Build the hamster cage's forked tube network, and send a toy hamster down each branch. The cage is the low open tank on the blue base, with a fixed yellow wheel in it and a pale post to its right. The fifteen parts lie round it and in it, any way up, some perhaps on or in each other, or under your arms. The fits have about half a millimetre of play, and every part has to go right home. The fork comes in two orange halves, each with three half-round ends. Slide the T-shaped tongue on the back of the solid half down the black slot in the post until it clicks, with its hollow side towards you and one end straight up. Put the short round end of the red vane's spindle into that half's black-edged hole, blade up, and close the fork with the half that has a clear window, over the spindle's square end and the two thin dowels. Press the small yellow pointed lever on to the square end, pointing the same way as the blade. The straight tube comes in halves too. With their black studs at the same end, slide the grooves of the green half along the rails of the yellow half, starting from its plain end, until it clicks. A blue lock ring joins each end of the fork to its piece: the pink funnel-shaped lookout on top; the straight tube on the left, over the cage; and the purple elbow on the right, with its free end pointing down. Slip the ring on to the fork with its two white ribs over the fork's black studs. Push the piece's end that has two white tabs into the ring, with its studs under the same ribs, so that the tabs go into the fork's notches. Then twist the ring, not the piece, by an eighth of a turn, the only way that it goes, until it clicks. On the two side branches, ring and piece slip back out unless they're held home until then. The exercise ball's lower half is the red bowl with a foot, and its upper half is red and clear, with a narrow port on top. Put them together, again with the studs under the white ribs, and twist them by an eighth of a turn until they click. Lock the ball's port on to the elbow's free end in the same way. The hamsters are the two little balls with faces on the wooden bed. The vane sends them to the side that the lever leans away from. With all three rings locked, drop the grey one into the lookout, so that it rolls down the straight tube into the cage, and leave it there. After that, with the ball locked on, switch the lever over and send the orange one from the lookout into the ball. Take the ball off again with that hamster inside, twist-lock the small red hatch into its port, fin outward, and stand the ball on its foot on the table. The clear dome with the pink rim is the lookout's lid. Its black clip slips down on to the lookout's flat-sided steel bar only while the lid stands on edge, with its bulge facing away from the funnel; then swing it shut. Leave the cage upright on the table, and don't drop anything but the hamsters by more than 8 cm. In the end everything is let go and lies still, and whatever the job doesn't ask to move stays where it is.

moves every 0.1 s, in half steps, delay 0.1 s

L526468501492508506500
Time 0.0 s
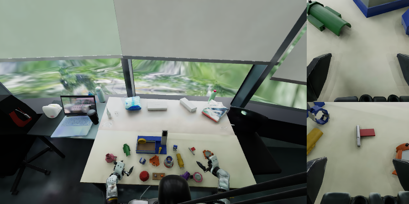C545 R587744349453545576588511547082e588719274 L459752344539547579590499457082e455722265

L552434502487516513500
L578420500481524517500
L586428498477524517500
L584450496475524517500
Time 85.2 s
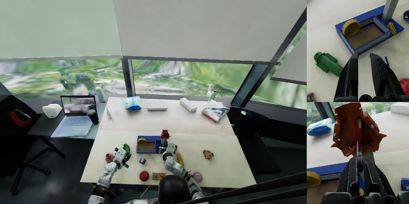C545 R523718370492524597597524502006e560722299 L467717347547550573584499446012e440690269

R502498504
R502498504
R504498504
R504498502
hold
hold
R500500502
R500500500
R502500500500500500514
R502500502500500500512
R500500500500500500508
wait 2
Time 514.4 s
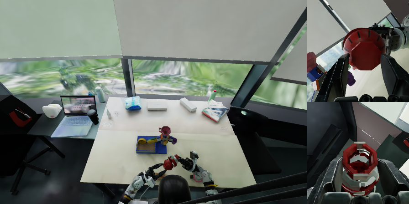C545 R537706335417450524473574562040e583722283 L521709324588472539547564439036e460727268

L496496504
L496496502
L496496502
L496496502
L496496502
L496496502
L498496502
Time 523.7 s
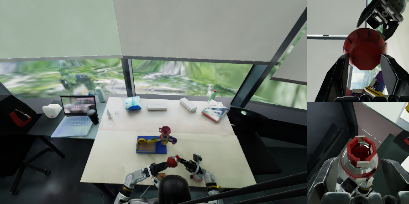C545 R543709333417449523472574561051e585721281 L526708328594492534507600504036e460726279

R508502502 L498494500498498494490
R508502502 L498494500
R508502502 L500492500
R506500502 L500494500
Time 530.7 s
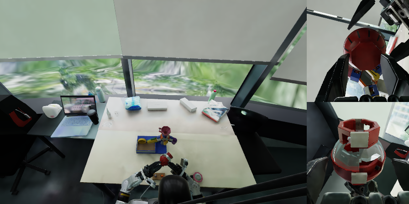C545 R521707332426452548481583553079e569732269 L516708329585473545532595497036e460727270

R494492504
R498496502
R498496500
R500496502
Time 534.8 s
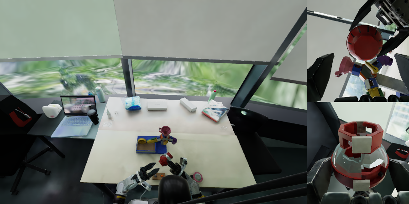C545 R520706333426452548480583552066e569732271 L510710326585473545531595498076e457725267

L496504498
L496504500
L496504500
L498504500
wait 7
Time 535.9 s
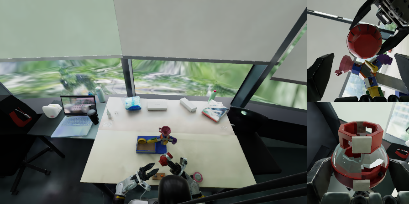C545 R520706333426452548480583552066e569732271 L509710326585473545531595498076e457724266

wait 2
R508512508501508486490
R519524515503518474490
R527532521502528464490
R531534525502532462490
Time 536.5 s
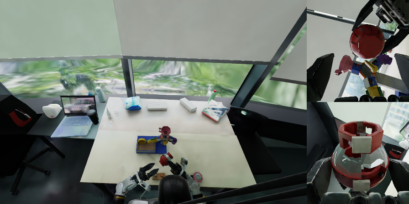C545 R521708334425458551490584554066e570732270 L509710326585473545531595497076e457724266

R531532525504530462490
R533532526504530462490
R533534526504530462490
R533534526504532462490
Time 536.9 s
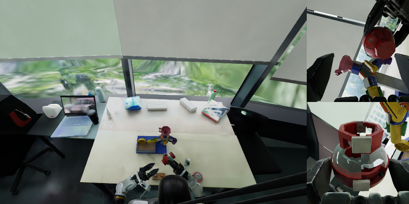C545 R525714338427473563517582555066e572731267 L509710326585473545531595497076e457724266

R535534524504532460490
R537532524504532460490
R537532524504530460490
R537530526504530462490
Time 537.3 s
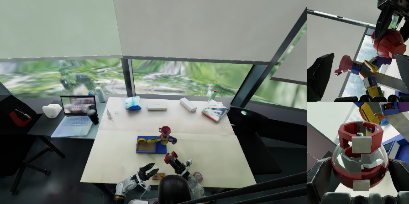C545 R530720342434488574544574551066e572731265 L509710326585473545531595497076e457724266

R537532524504530462490
R537532522504530462490
R535534522504530460490
R535532522506530460490
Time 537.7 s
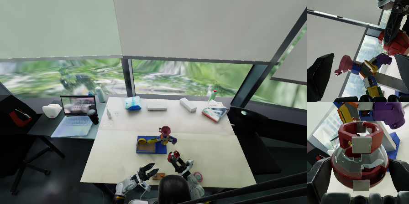C545 R535726346446500584567560543066e572731264 L509710326585473545531595497076e457724266

R535532522506530462490
R535532522504532462490
R537534520502532462490
R537532520504530460490
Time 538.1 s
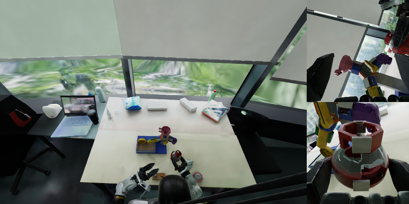C545 R540731349462508592585542531066e571731264 L509710326585473545531595497076e457724266

R537530520504530460490
R535528520504530460490
R535528520506530460490
R535528520506530460490
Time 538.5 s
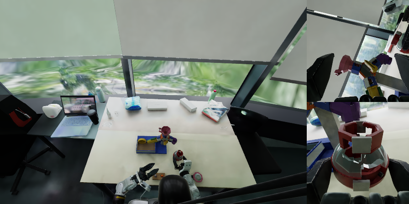C545 R545737353481514597596521516066e569732265 L509710326585473545531595497076e457724266

R531526531506526466490
R528522539505522470490
R518516545503514480490
R512510541502508490490
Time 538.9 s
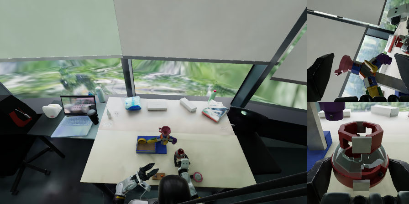C545 R550742359497514599600502503066e566733270 L509710326585473545531595497076e457724266

R508506536502504496490
R509504522
R509500520
R507498520
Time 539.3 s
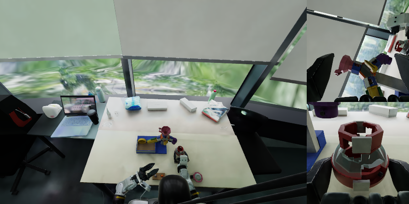C545 R550744364499514599600500501066e565732275 L509710326585473545531595497076e457724266

R507496522
R507498520
R507496520
R507496520
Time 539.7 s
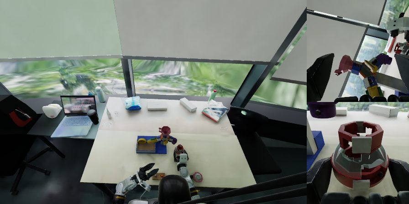C545 R550744367499514599600499501066e564732278 L509710326585473545531595497076e457724266

R507496518
R507494512
R504492506
R504492504
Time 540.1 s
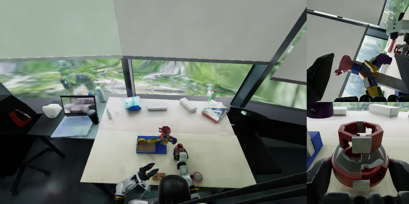C545 R550745369499514599600499501066e564732280 L509710326585473545531595497076e457724266

R504492504
R504492504
R504490504
R504492504
R504492504
R504492504
R504492504
R504492504
R504492504
R502494502
R502496502
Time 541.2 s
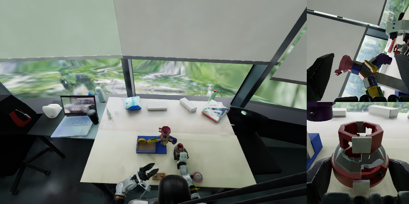C545 R551744370499513599600500501066e564732281 L509710326585473545531595497076e457724266

hold
R480498511
R465500518500500500490
R459504520
R474506509
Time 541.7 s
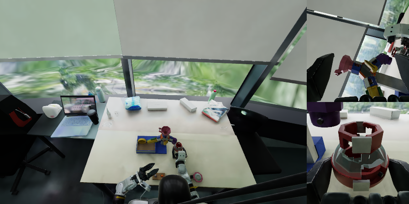C545 R548743372500513599600500500066e562731283 L509710326585473545531595497076e457724266

R476504507500500500490
R476500507
R476500509
R480500509
